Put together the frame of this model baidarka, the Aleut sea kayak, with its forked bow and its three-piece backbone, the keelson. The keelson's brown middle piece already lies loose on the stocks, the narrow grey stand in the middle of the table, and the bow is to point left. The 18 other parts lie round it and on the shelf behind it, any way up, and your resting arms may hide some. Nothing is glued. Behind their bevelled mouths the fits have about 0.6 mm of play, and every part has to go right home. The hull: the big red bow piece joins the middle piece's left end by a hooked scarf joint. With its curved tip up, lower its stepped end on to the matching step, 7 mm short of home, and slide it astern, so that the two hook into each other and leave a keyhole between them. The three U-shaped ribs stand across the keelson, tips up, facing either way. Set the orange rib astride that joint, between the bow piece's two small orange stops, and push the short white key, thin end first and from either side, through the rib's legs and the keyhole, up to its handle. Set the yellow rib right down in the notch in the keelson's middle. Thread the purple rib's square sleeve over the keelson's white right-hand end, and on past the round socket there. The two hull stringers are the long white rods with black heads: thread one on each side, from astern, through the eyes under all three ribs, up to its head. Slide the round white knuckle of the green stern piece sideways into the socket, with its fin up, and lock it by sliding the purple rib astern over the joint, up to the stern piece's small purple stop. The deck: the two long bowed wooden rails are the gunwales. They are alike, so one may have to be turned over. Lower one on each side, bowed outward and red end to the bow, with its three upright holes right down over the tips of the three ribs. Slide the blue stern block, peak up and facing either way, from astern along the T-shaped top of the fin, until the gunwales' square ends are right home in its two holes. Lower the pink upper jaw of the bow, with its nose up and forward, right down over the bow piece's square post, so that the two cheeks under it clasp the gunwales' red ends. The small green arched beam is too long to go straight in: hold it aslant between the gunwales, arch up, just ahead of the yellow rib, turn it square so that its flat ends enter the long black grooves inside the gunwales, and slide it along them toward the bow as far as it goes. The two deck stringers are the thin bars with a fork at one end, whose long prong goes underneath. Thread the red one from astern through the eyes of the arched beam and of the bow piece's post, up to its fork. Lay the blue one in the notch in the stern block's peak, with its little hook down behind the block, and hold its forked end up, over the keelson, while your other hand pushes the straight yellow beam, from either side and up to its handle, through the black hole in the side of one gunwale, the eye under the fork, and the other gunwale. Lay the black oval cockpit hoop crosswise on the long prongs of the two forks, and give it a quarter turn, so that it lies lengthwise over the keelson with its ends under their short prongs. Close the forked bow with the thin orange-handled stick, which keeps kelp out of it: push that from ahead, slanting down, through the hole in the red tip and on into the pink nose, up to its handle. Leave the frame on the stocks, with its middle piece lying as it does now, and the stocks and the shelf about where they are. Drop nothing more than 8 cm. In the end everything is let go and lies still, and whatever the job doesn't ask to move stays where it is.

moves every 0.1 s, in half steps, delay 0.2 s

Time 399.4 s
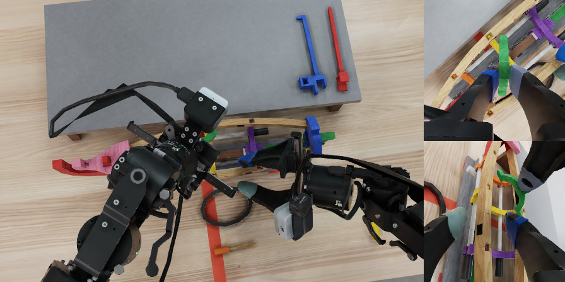C575 R510682287408534519486425565042e578625243 L497676296529586543583500445010e456638228

R496508503 L500508500
R498502502500500500466 L502504498
R500500500500498500466
R500500500500498500480
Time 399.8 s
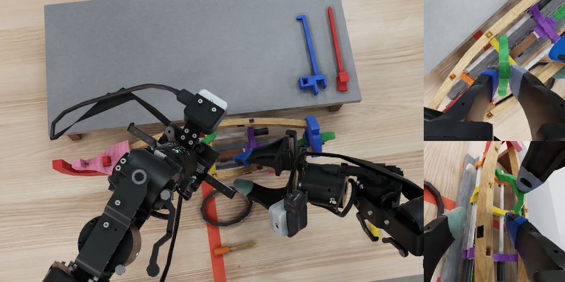C575 R509684288408534520487425565035e576627244 L497678296529586543584500445010e456638228

R502500500500500500492
R500500500500500500492
R500500500500500500492
hold
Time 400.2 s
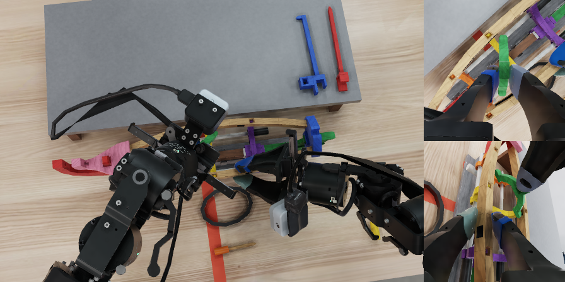C575 R509684288408534519486425565016e576627244 L497678296529586543583500445010e456638227

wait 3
L498500500500488500491
L496500501500476500491
L498500500498470498491
L498498498500470498491
L498498500500468498491
